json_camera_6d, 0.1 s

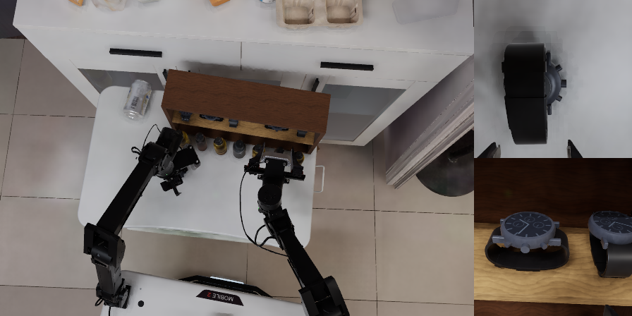R 117 -27 1282, 17 -89 42, 99 16 -5, 80. L -208 47 1358, -1 21 98, 44 88 -19, 43. Camera 1394, 0 -22 -98
{"right": {"position": [0.117, -0.027, 1.282], "rotation": [0.025, -0.421, -0.907, 0.986, 0.162, -0.047], "gripper": 0.080}, "left": {"position": [-0.208, 0.047, 1.358], "rotation": [0.896, -0.433, 0.100, 0.444, 0.876, -0.189], "gripper": 0.043}}

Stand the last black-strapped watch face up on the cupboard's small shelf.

{"right": {"position": [0.119, -0.008, 1.271], "rotation": [0.037, -0.408, -0.912, 0.986, 0.165, -0.034], "gripper": 0.079}, "left": {"position": [-0.208, 0.047, 1.368], "rotation": [0.897, -0.431, 0.093, 0.441, 0.878, -0.187], "gripper": 0.044}}
